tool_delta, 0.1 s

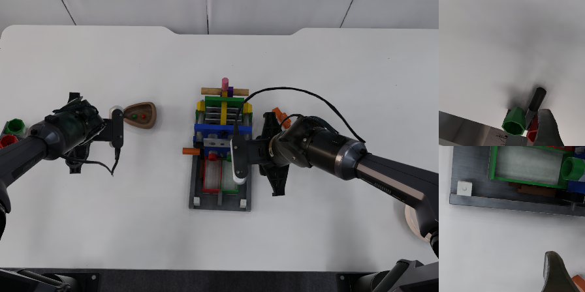R 96 721 269, -14 96 22, -9 -23 97, 28. L -324 720 320, -43 86 26, 4 31 -95, 40. Camera 858, 0 92 38, 100 0 0

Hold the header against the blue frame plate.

R487512497498506524499 L473493535492486519501
